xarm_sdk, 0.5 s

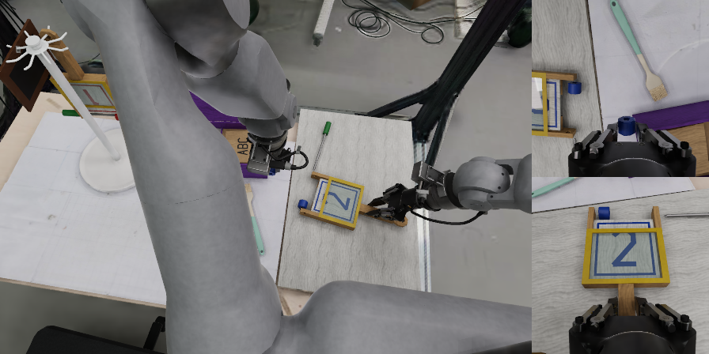R 393 -41 20, 8 51 -85, 99 -17 -1, 22. L 427 223 106, 14 -1 -99, 8 100 0, 24. Camera 6 173 872, 46 7 -88, 15 -99 0
right.set_servo_cartesian([392.7, -40.9, 20.2, -179.5, -31.4, 79.9])
right.set_gripper_position(212)
left.set_servo_cartesian([426.8, 222.8, 105.9, 179.9, 8.4, 175.5])
left.set_gripper_position(231)

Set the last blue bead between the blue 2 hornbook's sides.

right.set_servo_cartesian([392.5, -40.8, 20.2, -179.6, -31.4, 79.9])
right.set_gripper_position(0)
left.set_servo_cartesian([411.0, 143.3, 91.1, 180.2, 8.2, 170.6])
left.set_gripper_position(0)
